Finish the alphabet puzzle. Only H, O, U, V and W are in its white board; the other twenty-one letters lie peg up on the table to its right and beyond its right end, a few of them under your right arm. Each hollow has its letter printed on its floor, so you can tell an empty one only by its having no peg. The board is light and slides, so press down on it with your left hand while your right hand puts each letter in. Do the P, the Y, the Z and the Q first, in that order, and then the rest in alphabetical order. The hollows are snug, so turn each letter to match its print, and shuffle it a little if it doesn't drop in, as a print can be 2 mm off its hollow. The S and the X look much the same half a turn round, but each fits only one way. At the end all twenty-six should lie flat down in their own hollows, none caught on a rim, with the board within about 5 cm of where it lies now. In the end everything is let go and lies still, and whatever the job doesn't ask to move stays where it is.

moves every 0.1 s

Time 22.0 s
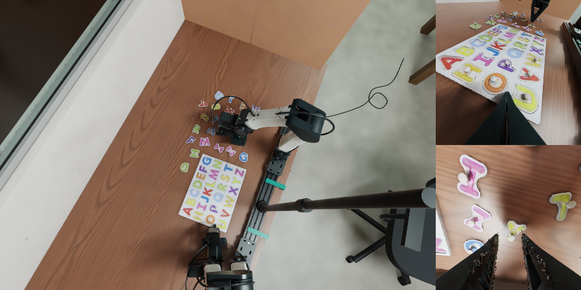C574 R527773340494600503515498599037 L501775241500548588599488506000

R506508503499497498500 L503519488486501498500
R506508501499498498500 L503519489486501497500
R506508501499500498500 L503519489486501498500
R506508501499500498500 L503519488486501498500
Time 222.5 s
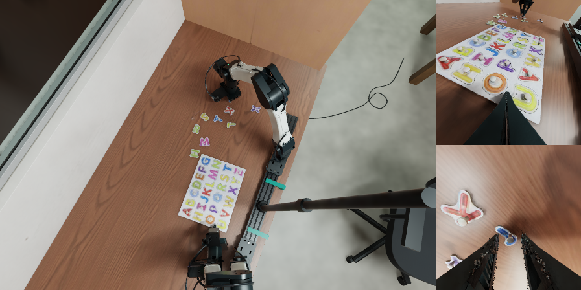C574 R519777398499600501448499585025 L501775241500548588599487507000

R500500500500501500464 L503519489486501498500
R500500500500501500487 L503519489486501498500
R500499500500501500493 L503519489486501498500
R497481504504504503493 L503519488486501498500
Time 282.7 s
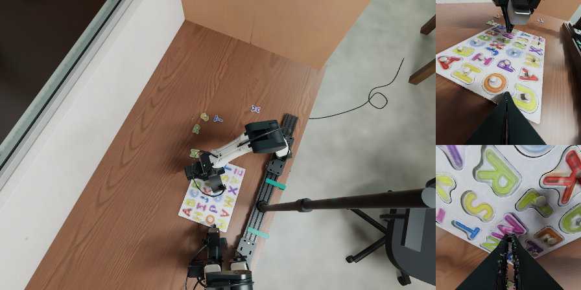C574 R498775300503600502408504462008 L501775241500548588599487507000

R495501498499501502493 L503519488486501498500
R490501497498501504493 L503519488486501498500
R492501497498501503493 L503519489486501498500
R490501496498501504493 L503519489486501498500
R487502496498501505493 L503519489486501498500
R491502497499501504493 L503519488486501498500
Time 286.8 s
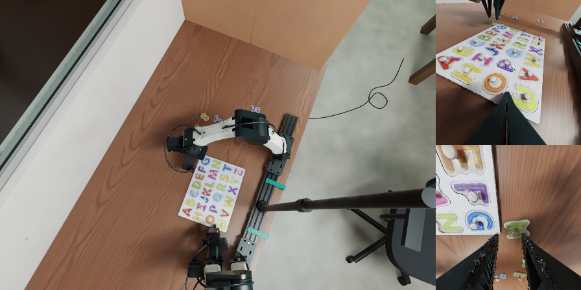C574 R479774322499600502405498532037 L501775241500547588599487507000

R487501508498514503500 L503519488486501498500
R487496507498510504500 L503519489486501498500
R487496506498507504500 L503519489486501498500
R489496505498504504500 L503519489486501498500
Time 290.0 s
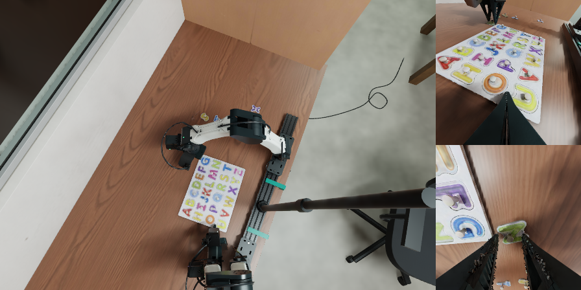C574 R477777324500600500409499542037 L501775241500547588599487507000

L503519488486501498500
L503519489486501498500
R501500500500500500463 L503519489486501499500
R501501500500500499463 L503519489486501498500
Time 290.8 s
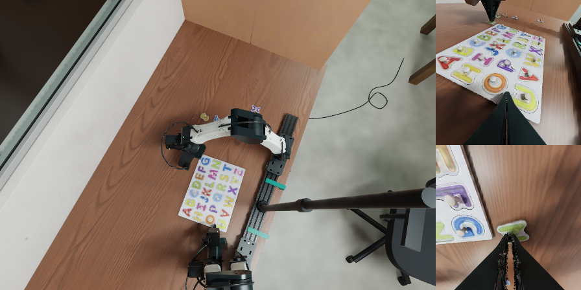C574 R476774324497600500409497542008 L501775241500547588599487507000

R494459498501504509493 L503519489486502499500
R502467496500505506493 L503519488486501498500
R516483491500505501493 L503519488486501498500
R528492487500506497493 L502519489486501498500
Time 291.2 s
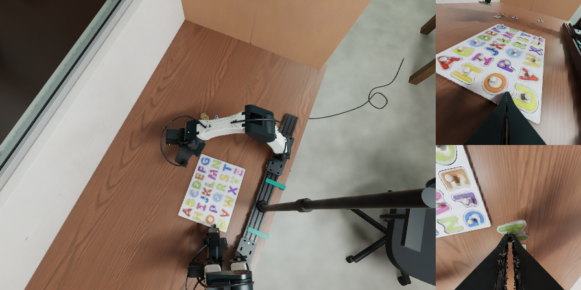C574 R474761323485599501412487546008 L501775241500548588599487507000

R540505481499505496493 L503519489486502498500
R544514479499506495493 L503519489486501498500
R545519479499506495493 L502519488486501498500
R543519479499506496493 L502519488486501498500
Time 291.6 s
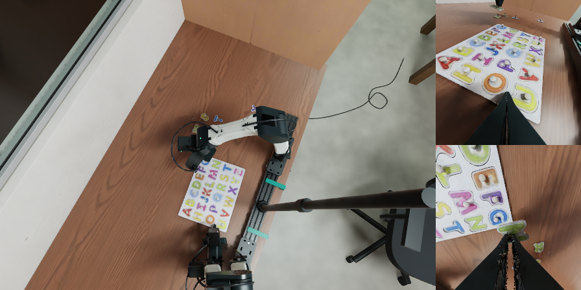C574 R487763317487599500414489550008 L501775241500548588599487507000

R531514485500505497493 L502519488486501498500
R528514487500505495493 L502519489486501498500
R526516489500505494493 L503519489486502498500
R529519489500504493493 L503519489486501498500
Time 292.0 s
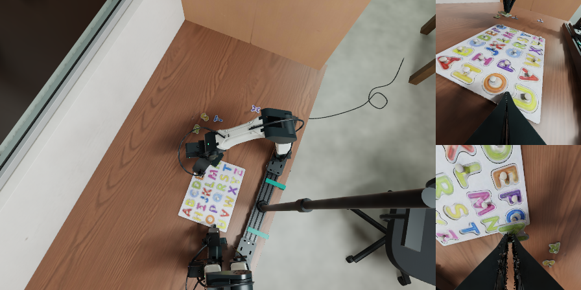C574 R494765313490599500416491553008 L501775241500548588599487507000

R525517490500503494493 L502519488486501499500
R520516492501503494493 L502519488486501498500
R517516494501503493493 L503519489486501498500
R516516496501503493493 L502519489486501498500
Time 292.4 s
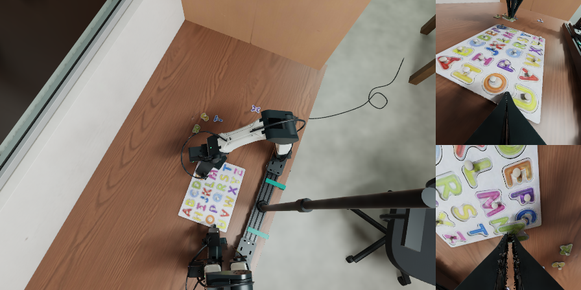C574 R498767311492600500417493555008 L501775241500548588599487507000

R517518497501502492493 L503519489486501498500
R518520498501502492493 L503519488486501498500
R519522497502501491493 L503519488486501498500
R519523497502501490493 L503519488486501498500
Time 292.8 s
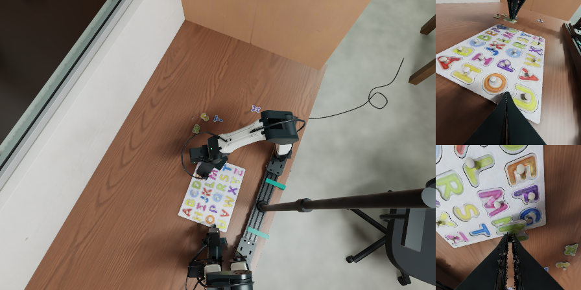C574 R499768310494600500417495556008 L501775241500548588599487507000

R517522498502501491493 L503519489486501498500
R516520499501501492493 L503519489486502498500
R515518500501501493493 L503519489486501498500
R514517499501500493493 L502519488486501498500
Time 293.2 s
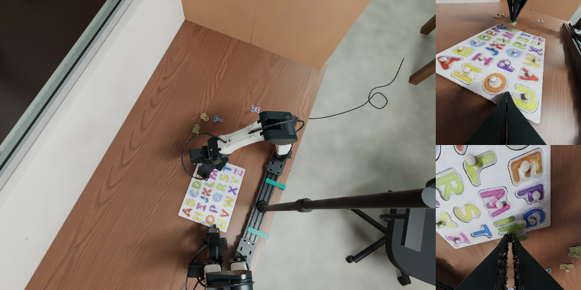C574 R500769310495600500418496557008 L501775241500548588599487507000

R513516499501500493493 L502519488486501498500
R513516499501500493493 L502519488486501498500
R511513499501500494493 L503519489486502498500
R507508499501500497493 L502519489486502498500
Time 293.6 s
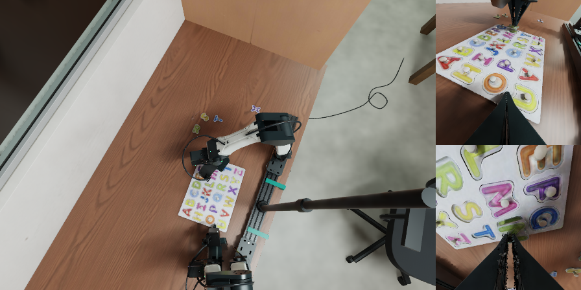C574 R503773310500600501418500557008 L501775241500547588599487507000

R503503500 L502519489486501498500
L502519488485501499500
L502519488485501499500
L502519488485501498500
R500503500500500499493 L502519488485501499500
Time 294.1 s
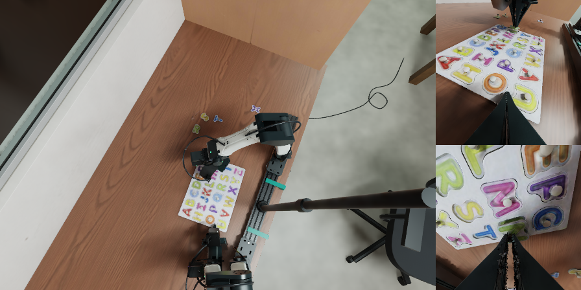C574 R504773310501600501418500557008 L501775241500547588599487507000

R500506499 L502519488485501499500
R501508499500501498493 L502519488485501499500
R502507500500501497493 L502519488485501499500
R503507500500500497493 L502519488485501499500
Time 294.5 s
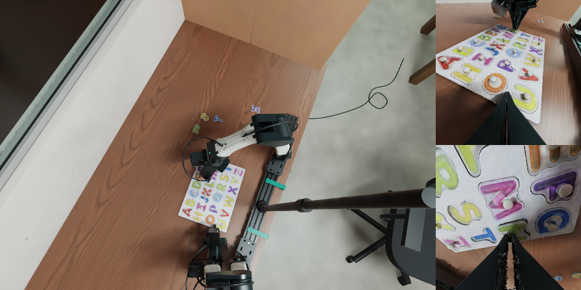C574 R504775310503600501418502557008 L501775241500547588599487507000

R501503500 L502519488485501498500
R500501500500500499493 L502519488485501498500
L502519488485501499500
L502519488485501499500
L502519488485501499500
L502519488485501499500
L502519488485501499500
L502519488485501499500
L502519488485501498500
L502519488485501498500
R496501499499500502493 L502519488485501499500
R491501498499500504493 L502519488485501499500
R492501498499500503493 L502519488485501499500
R490501497499500504493 L502519488485501499500
R489502497498500505493 L502519488485501499500
R492502498499500503493 L502519488485501499500
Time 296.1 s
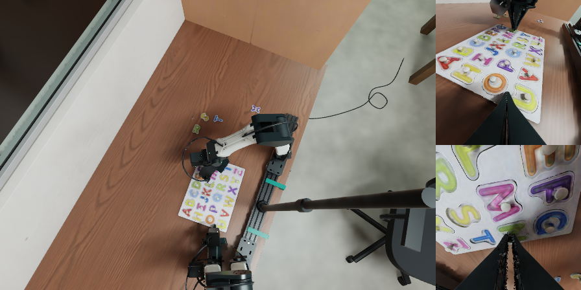C574 R503776310501600501418500557008 L501775241500547588599487507000

R498503499500500500493 L502519488485501499500
R501501500 L503519488486501498500
R504501500500500498493 L503519488486501498500
R506500501500500497493 L502519488486501498500
R506500501 L503519489486502498500
R504500500 L503519489485502498500
R504500500 L503519489485501498500
R504500500 L502519488486501499500
R504500500 L502519488486501498500
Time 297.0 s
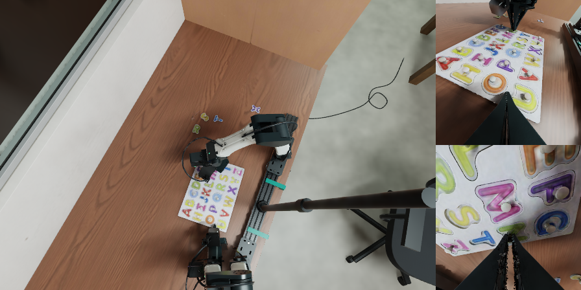C574 R502776310501600501418500557008 L501775241500547588599487507000

R504500500 L503519488486501498500
R504501500 L503519489486501499500
R503501500 L503519489485502498500
R503501500 L504519489486501498500
R503501500 L502519488486501498500
R503501500 L503519488486501498500
R503501500 L503519489486501498500
R502501500 L503519489485502498500
R502501500 L503519489485501498500
R502501500 L502519488486501499500
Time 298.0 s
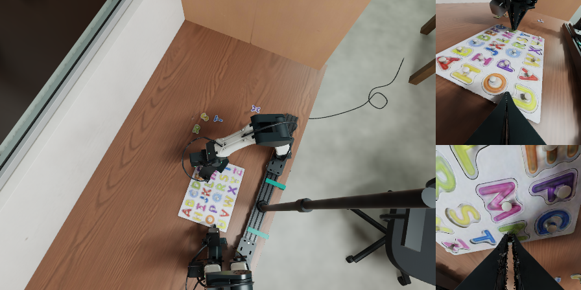C574 R503776310502600501418501557008 L501775241500547588599487507000

R501500500500500500520 L502519488486501498500
R499499500500500500520 L503519488486501498500
R491481499499502508514 L502519489485502499500
R477461498498504518500 L503519489485502499500
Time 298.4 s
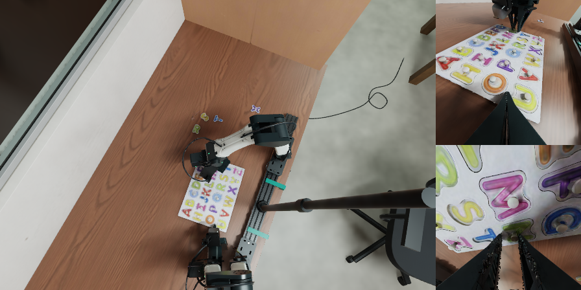C574 R505776310504600501418503558027 L501775241500547588599487507000

R475453502498511518510 L502519488486501499500
R476452506498518516510 L502519488486501498500
R473463517499523512505 L502519488485501498500
R466467527499526512500 L503519489485502499500
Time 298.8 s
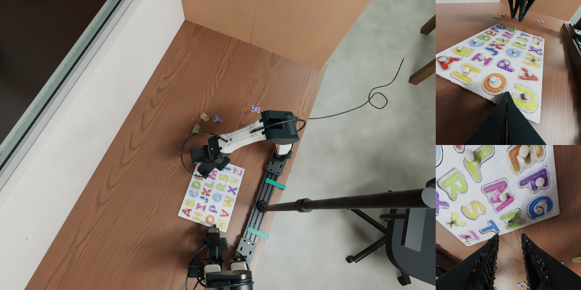C574 R503767312499600500428499570036 L501775241500547588599487507000

R462471536500525512500 L502519488486501499500
R462477540501523510500 L502519488486501499500
R467483535501518508500 L503519488486501498500
R468488537501518507500 L503519489485502498500
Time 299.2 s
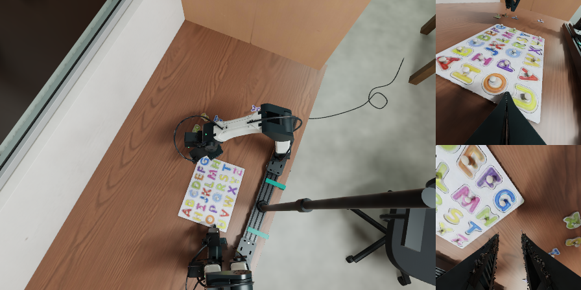C574 R495764323496600500446498584036 L501775241500547588599487507000

R467488539501518508500 L503519489485502499500
R468487537502516508500 L502519488486501499500
R469492537502516507500 L502519488486501499500
R469498539502517507500 L502519488485501499500
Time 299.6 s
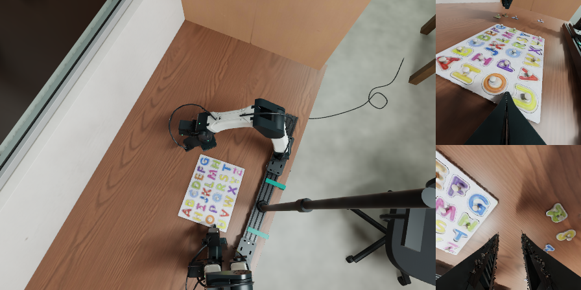C574 R490765333496600501461498592036 L501775241500547588599487507000

R470501539502517507500 L503519489486502498500
R470499541502518507500 L503519489486501498500
R466495543502518508500 L502519488485501499500
R467491540503517508500 L503519488485501498500
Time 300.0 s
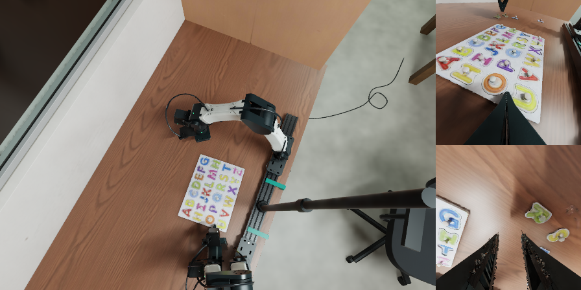C574 R484769344497600501478498598036 L501775241500547588599487507000

R471494538502518507500 L503519488486501498500
R474497534502518506500 L502519488486501499500
R476498532502517506500 L502519488485501499500
R482500525502517504500 L503519489485502498500
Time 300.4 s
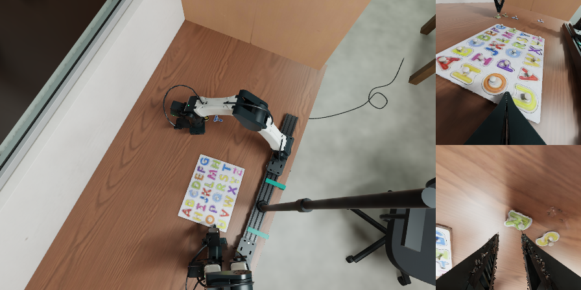C574 R480772352498600501495499600036 L501775241500547588599487507000

R485500520502516504500 L503519489486501498500
R486501516502515504500 L502519488486501499500
R486499516502513504500 L502519488486501498500
R486495515503510505500 L503519488486501498500
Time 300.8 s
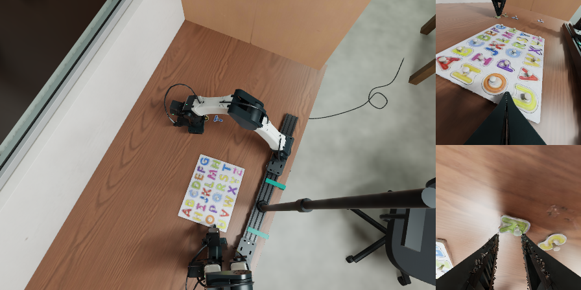C574 R480776354501600499507501600036 L501775241500547588599487507000

R486493513503506505500 L503519489485502499500
R487494512503504505500 L503519489485502499500
R488496512503503504500 L502519488486501498500
R489497511503502504500 L502519488486501499500
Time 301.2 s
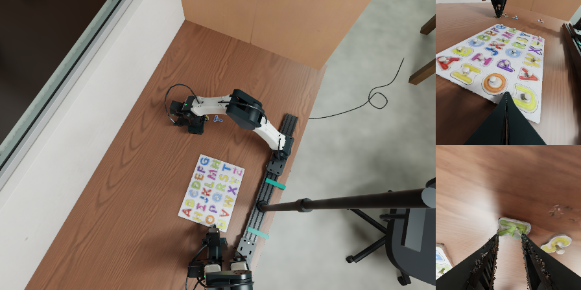C574 R480778354503600499510501599036 L501775241500547588599487507000

R489496512503502504500 L502519488485501499500
R489495512503502504500 L503519489485502498500
R489495512503502505500 L503519489486501498500
R489495512503502505500 L502519488486501499500
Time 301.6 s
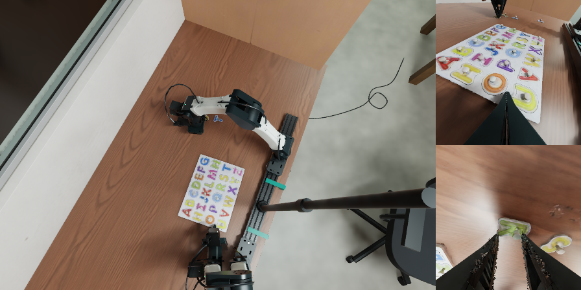C574 R480778354503600498511501599036 L501775241500547588599487507000

R489495511503502505500 L503519488485501498500
R490495511503502505500 L503519488485501498500
R490495511503502505500 L502519488486501499500
R490495511503501504500 L502519488486501499500
R491496509503501503500 L502519489485501499500
R494496506503500502500 L503519489485502498500
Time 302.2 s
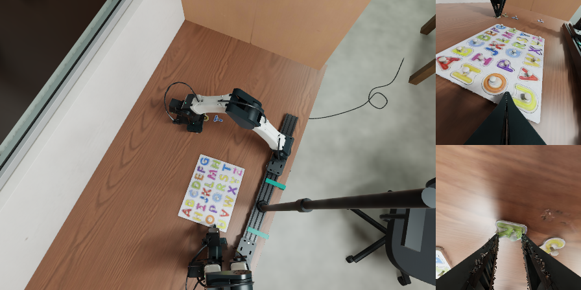C574 R478778356501600499512501599036 L501775241500547588599487507000

R496496503 L503519488486501498500
R498497501 L502519488486501499500
R498497501 L502519488486501499500
R498497501 L503519489486502498500
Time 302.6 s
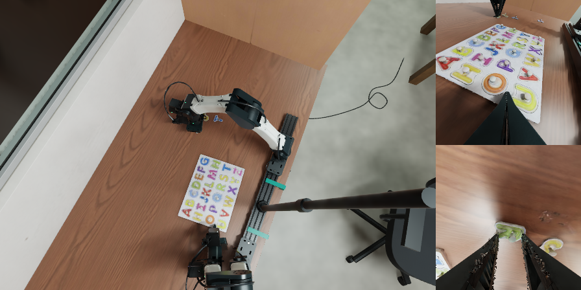C574 R478777356500600500512500599036 L501775241500547588599487507000

R498497500 L503519489486502498500
R499498500 L502519489485501499500
L502519488485501499500
L503519488486501498500
L503519488486501498500
L502519488486501499500
L503519489486502499500
L503519489486502498500
L503519489486502498500
L502519488486501499500
L502519488486501499500
L502519489486501499500
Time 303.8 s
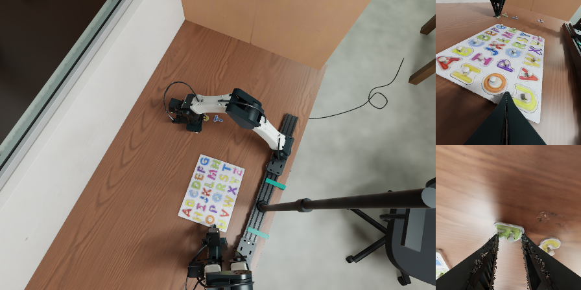C574 R478777357500600501512499599036 L501775241500548588599487507000

R500499500500500501464 L503519489486502498500
R500499499499500500464 L503519489486501498500
R501499499499500500488 L502519488486501498500
R501498499499500500493 L503519488486501498500
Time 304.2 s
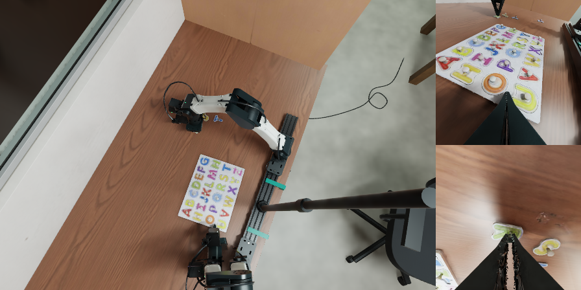C574 R477777357500600501512499599008 L501775241500548588599487507000

R496479500502497505493 L503519489486501498500
R491460502504494510493 L503519489486502499500
R493455498504486510493 L503519489486501498500
R498462494504478506493 L503519488486501498500
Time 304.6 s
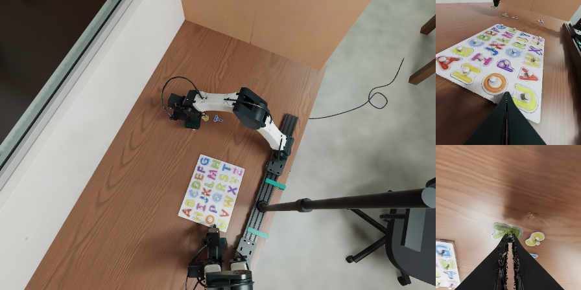C574 R474766358490599504507496600008 L501775241500548588599487507000

R507479481503473501493 L503519488486501498500
R513490469502470497493 L503519489486501498500
R518495460502470496493 L503519489486502499500
R519496457502472497493 L503519489486501498500
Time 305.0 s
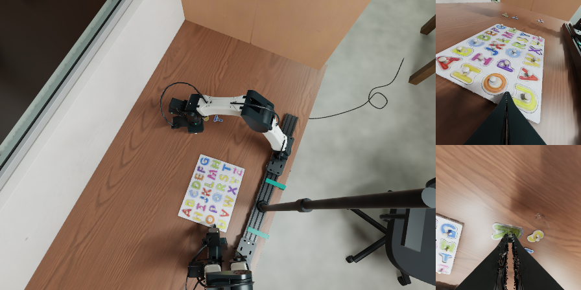C574 R477761349488599503481494598008 L501775241500548588599487507000

R518498465502478498493 L503519488486501498500
R516500466502479499493 L503519488486501498500
R516501465503478499493 L503519489486501498500
R515502468502480498493 L503519489485502499500
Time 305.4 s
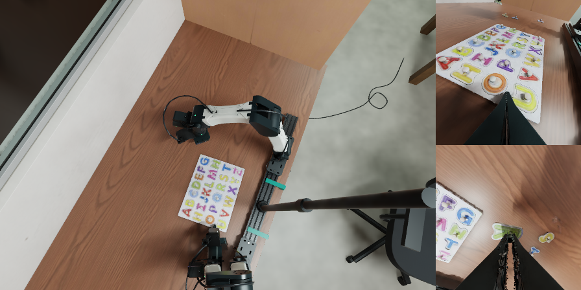C574 R482761337489599502460493592008 L501775241500548588599487507000

R515503466502480499493 L503519489486501498500
R516504466502479499493 L503519488486501498500
R516504468502481499493 L503519488486501498500
R516504466502480499493 L503519489486501498500
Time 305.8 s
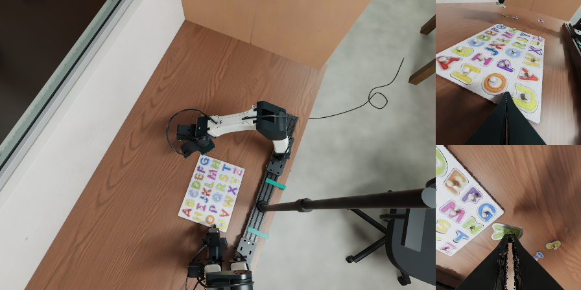C574 R486761326488599501444492582008 L501775241500548588599487507000

R517505465502479499493 L503519489486502499500
R516505468502481499493 L503519489486501498500
R516505467501480499493 L503519488486501498500
R517505466502480499493 L503519488486501498500
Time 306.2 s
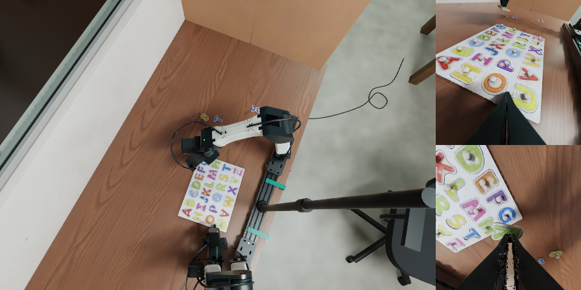C574 R490762314488599500429492570008 L501775241500548588599487507000

R516506469502481499493 L503519489486501498500
R517507467501481499493 L503519489486502499500
R518508466501480499493 L503519489486501498500
R517507469501481499493 L503519488486501498500
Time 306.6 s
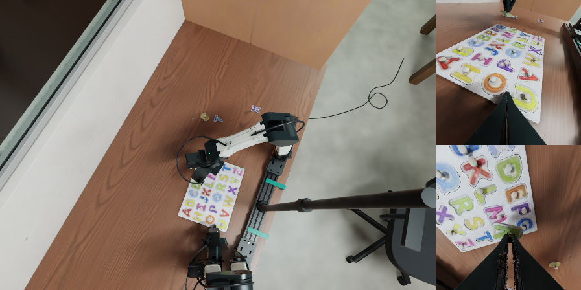C574 R495763303489599498417491555008 L501775241500548588599487507000

R518508468501480499493 L503519488486501498500
R518509466501480499493 L503519489486501498500
R518509468501481498493 L503519489486502499500
R518511473502482497493 L503519489486501498500
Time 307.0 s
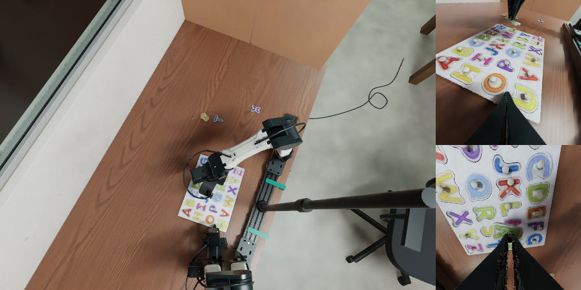C574 R499764292489599496408491538008 L501775241500547588599487507000

R517514479503484495493 L503519488486501498500
R517517482503484494493 L503519488486501498500
R516518486504486494493 L503519489486501498500
R515521492504488493493 L503519489486502499500
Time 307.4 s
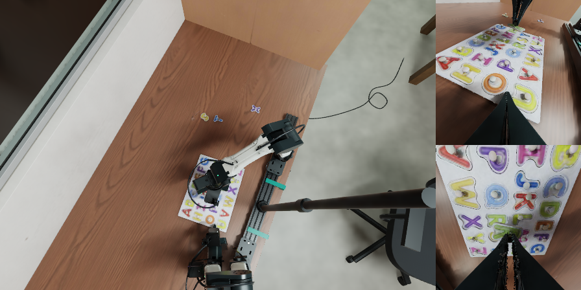C574 R502765285491600496403492524008 L501775241500547588599487507000

R513521496504489493493 L503519489486501498500
R512521499504490493493 L503519488486501498500
R512520499504490493493 L503519488486501498500
R512520499504490493493 L503519489486501498500
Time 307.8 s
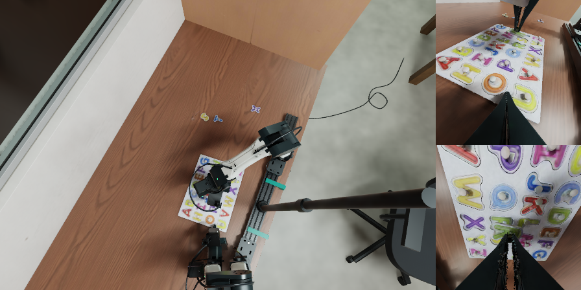C574 R504768284495600498402495517008 L501775241500547588599487507000

R512520499504490493493 L503519489485502499500
R511519499504490493493 L503519489486501498500
R509516500503492494493 L503519488486501498500
R508512501502494495493 L503519488486501498500
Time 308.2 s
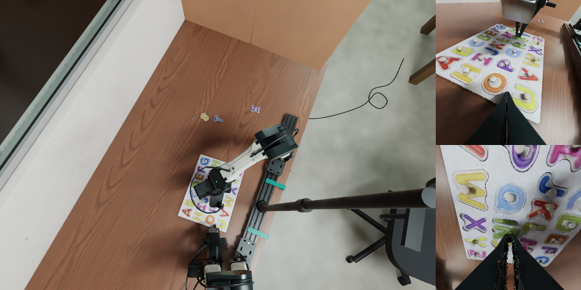C574 R505771284498600499401498511008 L501775241500547588599487507000

R507510501502496496493 L503519488486501498500
R506510501502497496493 L503519489486502499500
R506509501502497497493 L503519489486502499500
R506509501502497497493 L503519489486502499500
